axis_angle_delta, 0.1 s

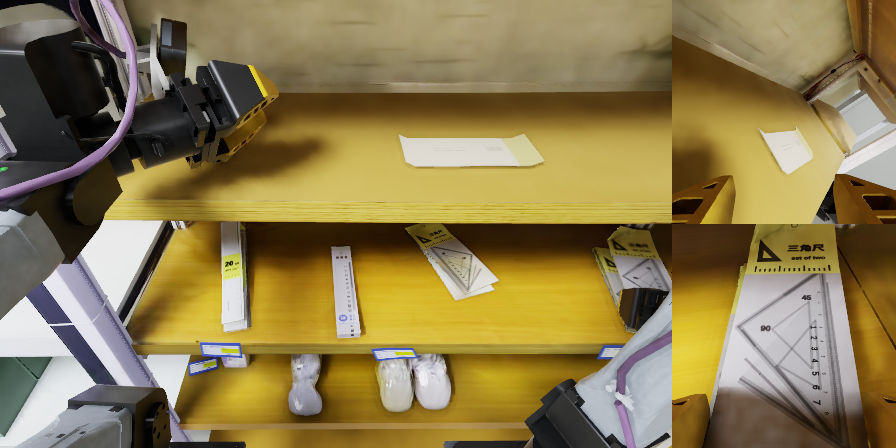R 224 -487 38, 83 -17 -53, -18 -98 3, 74. L 247 89 350, 60 -80 -1, -50 -39 78, 45. Camera -155 6 526, 76 1 -65, 0 -100 -1

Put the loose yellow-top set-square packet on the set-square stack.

right position: 0.3 1.0 -1.4; rotation: 0.77 -0.25 0.58 3.4; gripper: 6.3
left position: 0.0 0.0 0.0; rotation: 0.36 -0.86 -0.36 0.1; gripper: 4.5
